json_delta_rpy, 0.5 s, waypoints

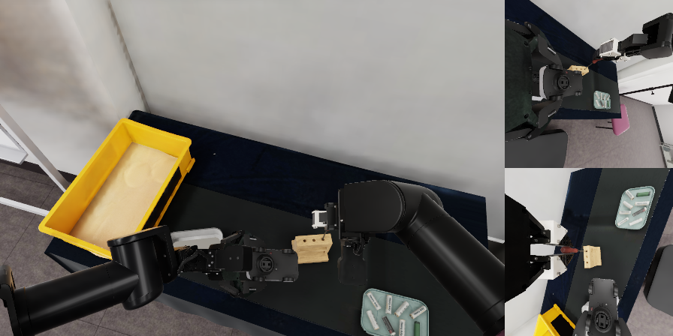R 607 -51 191, 36 8 -93, -28 96 -3, 21. L 445 70 193, 38 -63 -68, -93 -29 -25, 76. Camera 179 20 1058, 51 17 -84, 31 -95 0

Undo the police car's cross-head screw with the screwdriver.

{"right": {"position": {"x": -1.7, "y": -0.6, "z": -33.3}, "rotation": {"roll": 0.2, "pitch": 0.1, "yaw": -0.1}, "grip": 0.00}, "left": {"position": {"x": 0.3, "y": -0.2, "z": 0.6}, "rotation": {"roll": 0.1, "pitch": -0.1, "yaw": 0.0}, "grip": 0.43}}
